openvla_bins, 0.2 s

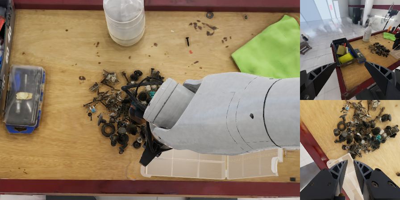R 21 90 862, -13 26 96, 54 -79 29, 18. L -436 80 688, 32 -56 76, 91 40 -8, 90. Camera 918, 0 -26 -96

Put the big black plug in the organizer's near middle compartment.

125 125 129 125 132 142 54 128 128 128 128 128 128 255
